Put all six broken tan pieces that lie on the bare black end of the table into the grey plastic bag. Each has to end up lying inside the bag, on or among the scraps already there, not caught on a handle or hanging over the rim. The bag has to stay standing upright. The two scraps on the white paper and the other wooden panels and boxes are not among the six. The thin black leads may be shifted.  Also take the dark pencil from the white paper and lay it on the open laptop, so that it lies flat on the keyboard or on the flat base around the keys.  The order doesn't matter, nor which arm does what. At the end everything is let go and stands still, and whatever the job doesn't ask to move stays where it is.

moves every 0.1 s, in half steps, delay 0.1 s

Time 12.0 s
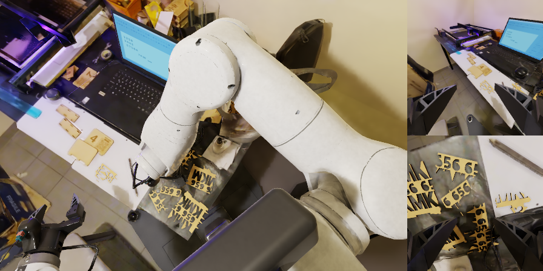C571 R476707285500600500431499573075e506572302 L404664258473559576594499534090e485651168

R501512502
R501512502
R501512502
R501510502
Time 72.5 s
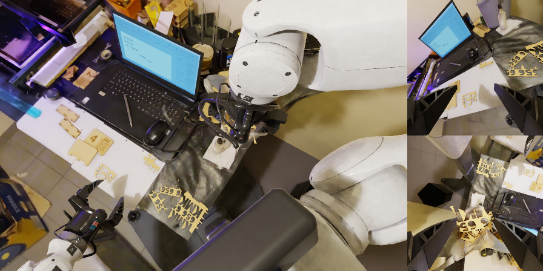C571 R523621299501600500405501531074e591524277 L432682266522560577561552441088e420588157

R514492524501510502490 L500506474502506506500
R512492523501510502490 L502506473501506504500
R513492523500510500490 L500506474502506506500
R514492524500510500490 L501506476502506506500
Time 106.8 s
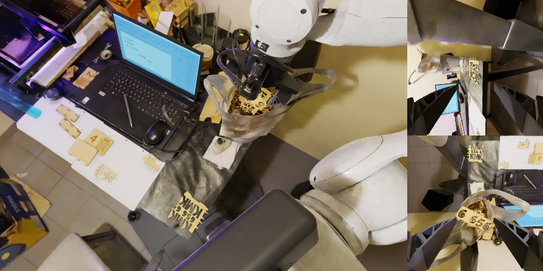C571 R532619317501600500416500554076e601534287 L470697220549543576477590464088e421593156

R524514555500512500490e490492497
R529518566500516500490
R517512536500508500490
R509532522500506500490
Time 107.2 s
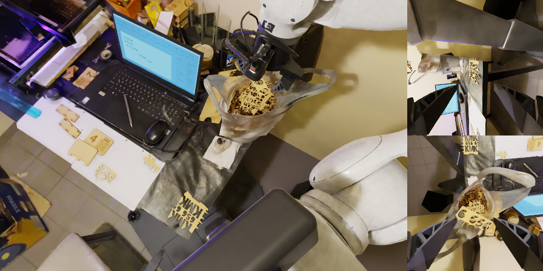C571 R536622327500600500420500560076e600533288 L470697220549543576477590464088e421593156

R509554522
R513568521498506501490e485506527
R508540510e488500513
R506542500
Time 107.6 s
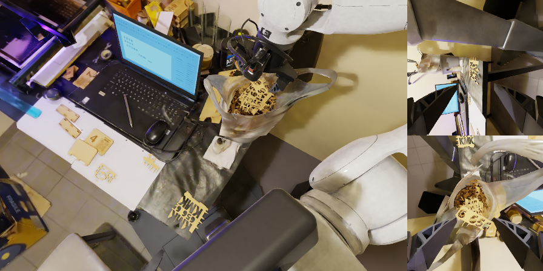C571 R538631332499600501422499563076e598535292 L470697220549543576477590464088e421593156

R500560500
R502570495
R502548495
R503538497
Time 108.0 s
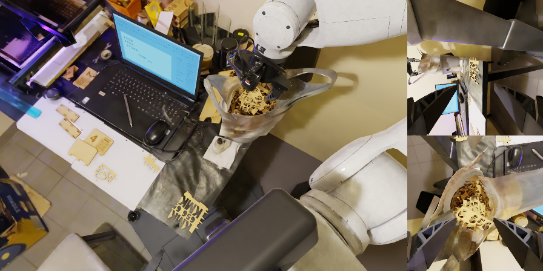C571 R538642332500600501422499563076e596536297 L470697220549543576477590464088e421593156

R500538500
R500536496
R500528496
R499522498
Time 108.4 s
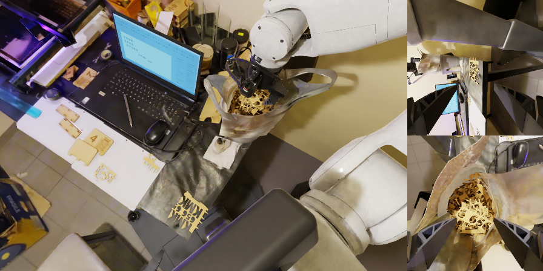C571 R538649332500600501422499563076e594538301 L470697220549543576477590464088e421593156

R499518498
R499514498
R500512500
R500512500
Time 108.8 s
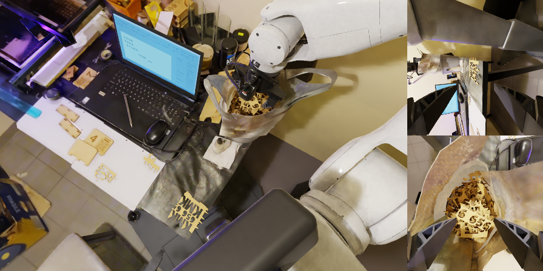C571 R538653332500600500422500563076e593540303 L470697220549543576477590464088e421593156

R500512500
R498510501
R498508501
R498502501500500500514
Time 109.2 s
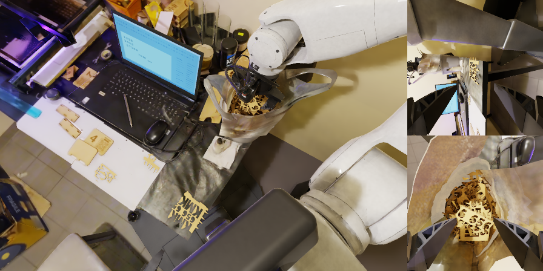C571 R538655332500600500422500563076e593541304 L470697220549543576477590464088e421593156

R498500501500500500514
R498500501500500500510
hold
hold
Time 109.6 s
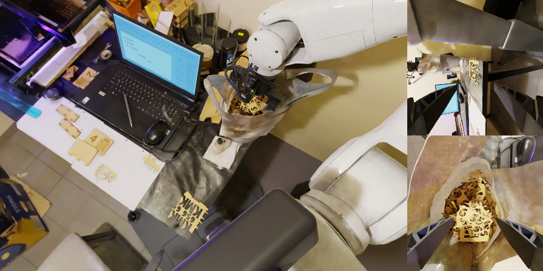C571 R538656332500600500422500563089e593541304 L470697220549543576477590464088e421593156

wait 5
R500488500 L501510504499500503500
R500476500 L503520507495500504500
R499468503 L504526509491502506500
R501468502 L504524511491500506500
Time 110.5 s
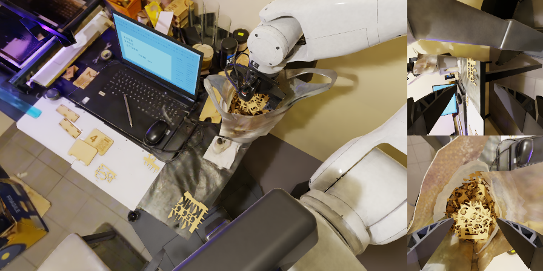C571 R538653331500600500422500563089e593540303 L471700220548546575475589461088e421594157

R501470502 L505522513493500505500
R499470503 L505522513493500505500
R499470503 L505522513493500505500
R499474503 L504518511
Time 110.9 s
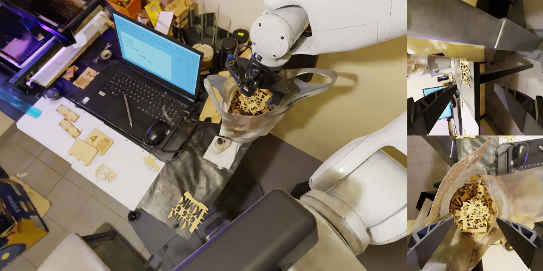C571 R538647331500600500422500563089e595538299 L472706222546553571471585456088e421596157

R498474501 L505516513496500501500
R498470501 L503520514493500505500
R499468503 L507516519495500504500
R499468503 L509516518497500503500
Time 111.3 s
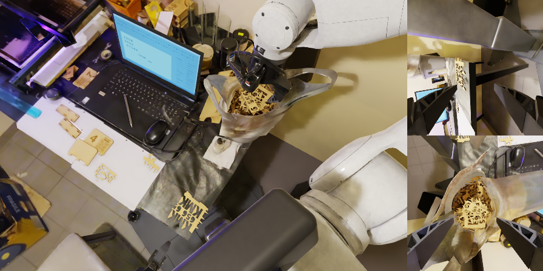C571 R538641331500600500422501563089e596536297 L473710224545557569469582452088e420598158

R499468503 L509516518495500504500
R497468503 L509516518494498502500
R497470503 L508516520496498501500
R499474503 L506514515497500503500
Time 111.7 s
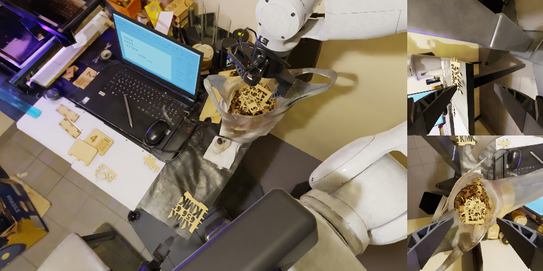C571 R538635331500600500422501563089e597535294 L475713227543561567468580449088e420601160

R501474502 L507508517
R501470502 L510502520
R499468503 L513500523
R499468503 L512502523
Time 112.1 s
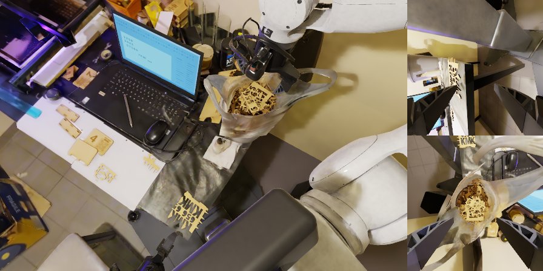C571 R539630331500600500422501563089e598534291 L476715230543562566466578448088e420604161

R501468502 L511502522
R501468502 L511502522
R501470502502502499500e494484479 L511502522
R501474502e490484480 L510500520
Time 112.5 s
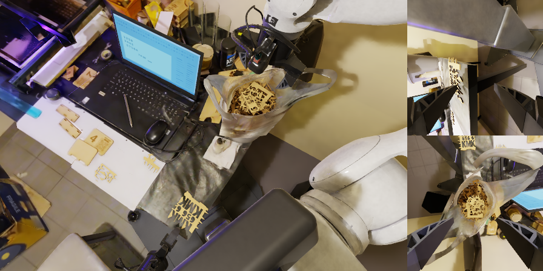C571 R539624331500600500423500563089e599533288 L479716233543562566466578448088e420606162

R510476504502502499500 L510500520
R515476505502504499500 L511500522
R517476506504506499500 L512500523
R517476506504506499500 L512500523
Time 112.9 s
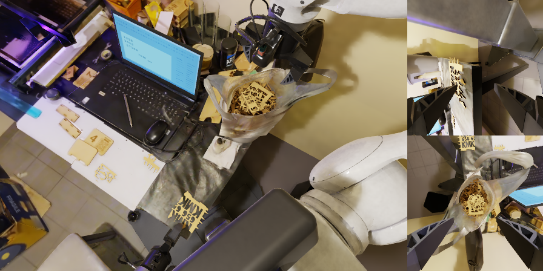C571 R541619332501600501424501565089e598531284 L481716237543562566466578448088e420609163

R519476505502506499500e494484468 L511502522
R519476505502506499500e490480465 L511500522
R520476507504506499500 L511500522
R514482503 L509500518
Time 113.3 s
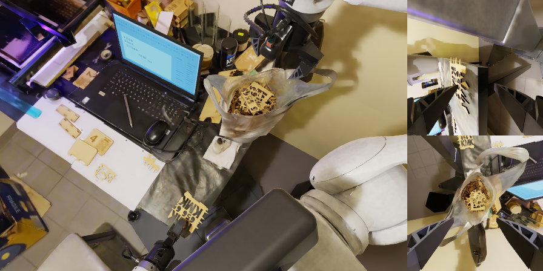C571 R545614333502600502427500568089e598528279 L483717240543562566466578448088e420611165

R517488504504506499500 L505502513
R524492506504508499500e491486471 L503506507
R530494505504508499500e489484468 L500508506
R533494506505510496500 L500508506
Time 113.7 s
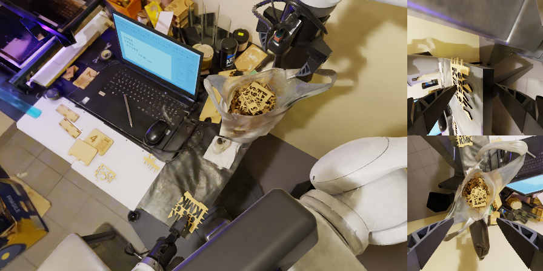C571 R548612334503600504430499571089e598527275 L485718242543561566466579448088e421613166

R530492505505510496500 L500508506
R528492506504508499500 L500510506
R530494505504508499500 L500510504
R526494505504508499500e488490477 L501508504
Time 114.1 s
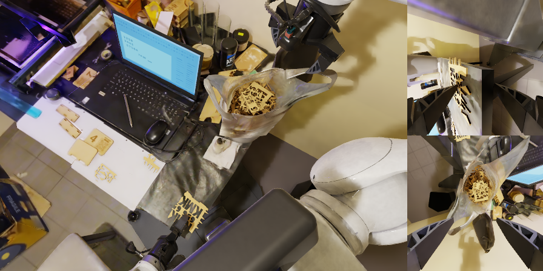C571 R554611335505600506435499576089e598526271 L485719243543562566466579448088e421615167

R526496505504508499500e484486476 L501506502
R528496506503508497500 L500506500
R529496503503508497500 L498508501
R530496505504508499500 L500508500
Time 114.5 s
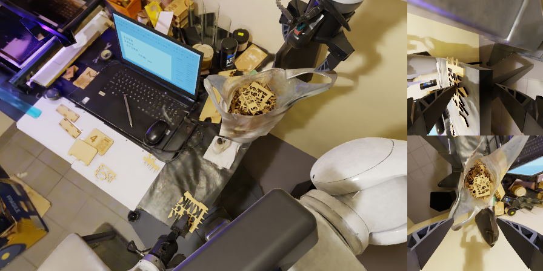C571 R560610336507599508439498579089e596525267 L485720244543561566466579449088e421616168

R530496505504510499500 L499510498
R530496505506510498500e492494480 L497512497
R531496507506508498500e489492478 L497514497
R526496505504508499500 L496516495
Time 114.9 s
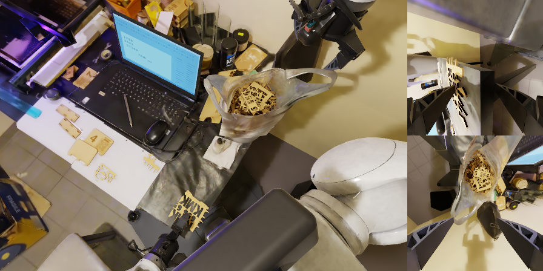C571 R566609337509599510444496583089e596524264 L486721245543560567467580450089e421617168

R524496506504508499500 L494514491
R528494506504508499500 L494514490494500502500
R531494507504508499500 L491514488494500502500
R531494507506510500500 L491514488494500502500
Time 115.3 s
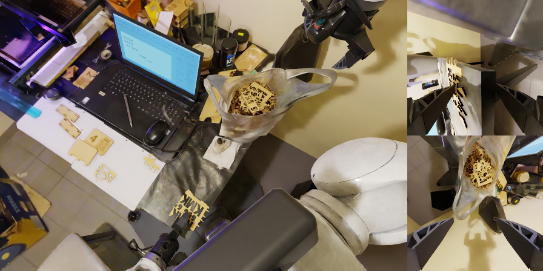C571 R571609338511599512449495586089e596524262 L486721245544560567467580450090e422617168

R530496505506510500500 L490514487494498502500
R530496505504508499500e492496486 L490512487494498502500
R528496506504508499500e490494487 L490512487494500502500
R526496505504508499500 L490514487
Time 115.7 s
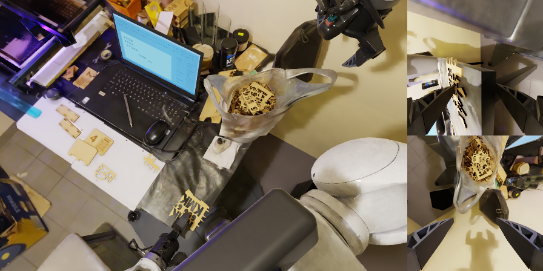C571 R577608340512598514454493589089e596524259 L486721245544560567467580450090e422617168

R526496505504508499500 L490514485
R528494506506510498500 L488512481e504496488
R529494508506510500500 L485512480e504496488
R531496507506508500500 L487514479495498504500
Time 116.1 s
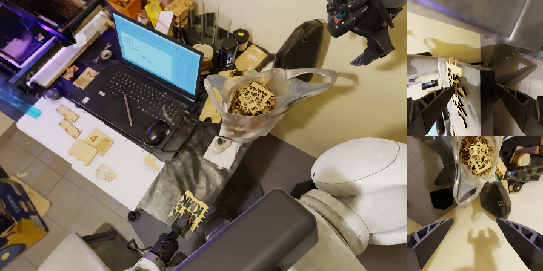C571 R582607341514598516460491591089e595524257 L486721245544560567467580450090e422617168

R531496507506508500500 L487514479
R530494505504510499500 L487514479
R530494505504510499500 L487514477
R526496505504508499500 L487514479
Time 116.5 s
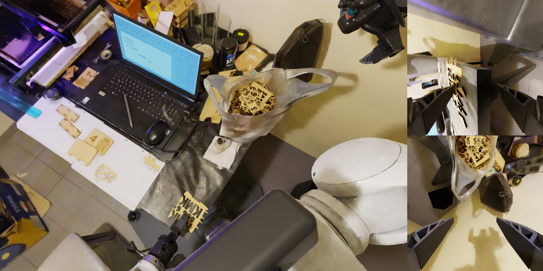C571 R588607342516597518465488593089e596524256 L485721244544560567467580450090e422617167

R526496505506508500500 L487514479
R528494506506508500500 L487514477
R530494505506508500500 L487514477
R531496507506508500500 L487514477
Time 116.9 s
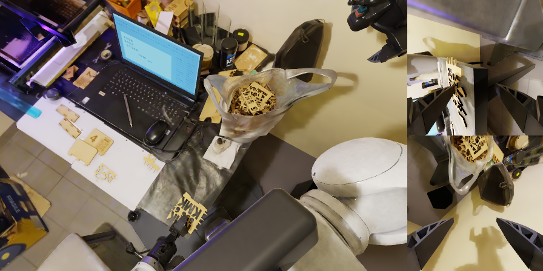C571 R593606343517596520471485594089e596524255 L484721243543560567467580450090e422616166

R531496507504510500500 L487514477
R531494507504510500500 L488514477
R531494507506508498500 L488514477
R526496505506506498500 L489514478
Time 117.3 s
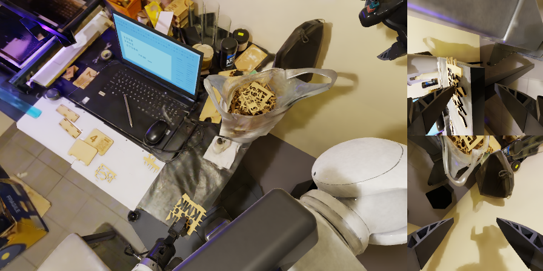C571 R599605344519596522476482596089e597525254 L483721241543560567467580450090e422615166

R513498501 L484514472
R504498500 L479512463
L475514460
L475514460
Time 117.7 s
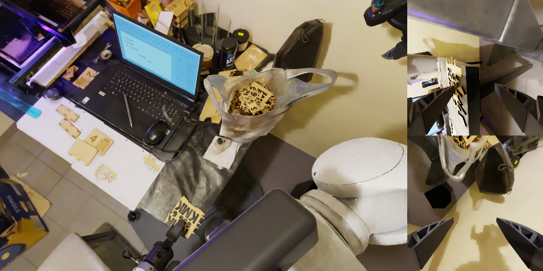C571 R601605345520595523478481596089e597525253 L481721239543560567467580450090e422614165

L477514460
L477514460
L482514466
L485512474
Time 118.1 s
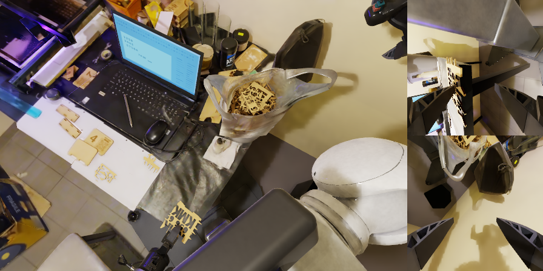C571 R601605345520595524478481596089e597525253 L478721234543560567467580450090e421611163

L489502478498500501500
L491494482501500497500
L496486489503500497500
L499486496
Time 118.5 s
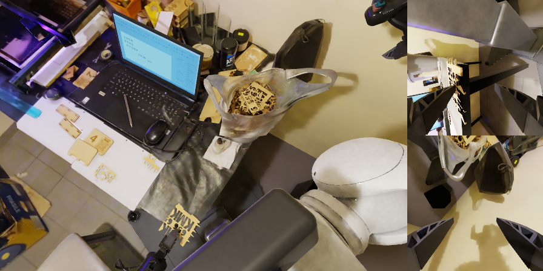C571 R601605345520595524478481596089e597525253 L477720232544559568468581451090e421610163

L501486497513500490500
L502484499524500484500
L501498493513500490500
L503496497513500490500
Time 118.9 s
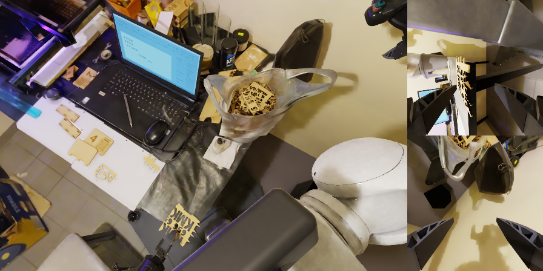C571 R601605345520595524478481596089e597525253 L477716232547548574474588460090e422611163

L502488499520500485500
L501496497513500490500
L504496499512500491500
L503490501515500490500
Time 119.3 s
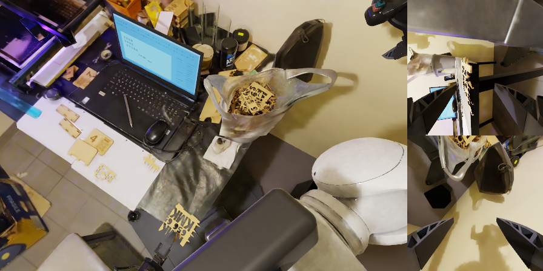C571 R601605345520595524478481596089e597525253 L477714232551535579481594470089e423616164

L502494499515500490500
L502496499510500494500
L502496499505500496500
L500492500505500496500
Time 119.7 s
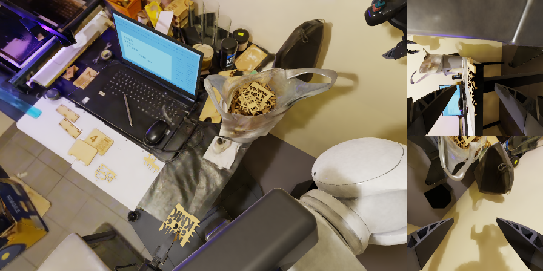C571 R601605345520595524478481596089e597525253 L477713232553525581486597479089e425620165

L500490500505500496500
L501490502505500496500
L501492502
L500492500503500497500
